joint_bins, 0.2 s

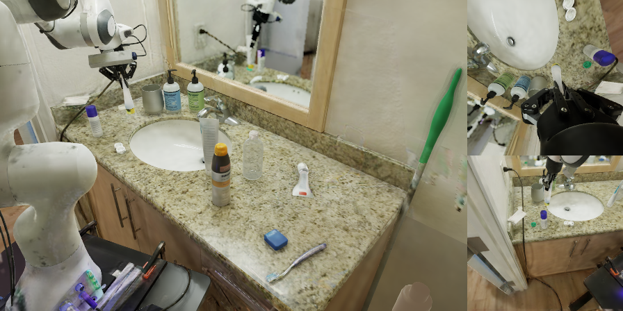R joints 33 15 -11 -109 -1 140 -7, 630 263 178, 27 6 -96, -48 87 -8, 14. Camera -312 -538 650, 77 30 -56, 36 -93 0

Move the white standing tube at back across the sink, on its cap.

132 134 130 137 126 125 135 2
